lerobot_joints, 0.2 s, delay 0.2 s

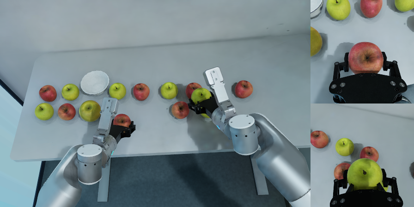R joints 47 29 -49 -88 67 44 -28, 624 -90 123, 77 29 -57, 36 -93 0, 63. L joints -30 35 37 -102 -72 49 40, 564 174 82, 75 -13 -64, -17 -99 0, 57. Camera 163 -6 874, 51 8 -85, 1 -100 -8
{"right_j1.pos": 46.5, "right_j2.pos": 28.7, "right_j3.pos": -48.7, "right_j4.pos": -88.2, "right_j5.pos": 67.0, "right_j6.pos": 43.8, "right_j7.pos": -27.8, "right_grip.pos": 88, "left_j1.pos": -30.4, "left_j2.pos": 35.5, "left_j3.pos": 37.2, "left_j4.pos": -102.4, "left_j5.pos": -71.7, "left_j6.pos": 48.5, "left_j7.pos": 40.5, "left_grip.pos": 80}

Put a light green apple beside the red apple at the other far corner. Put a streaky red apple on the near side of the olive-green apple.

{"right_j1.pos": 54.0, "right_j2.pos": 16.7, "right_j3.pos": -56.8, "right_j4.pos": -75.9, "right_j5.pos": 61.1, "right_j6.pos": 42.6, "right_j7.pos": -16.8, "right_grip.pos": 31, "left_j1.pos": -24.0, "left_j2.pos": 41.6, "left_j3.pos": 29.8, "left_j4.pos": -104.7, "left_j5.pos": -75.1, "left_j6.pos": 45.6, "left_j7.pos": 44.0, "left_grip.pos": 22}
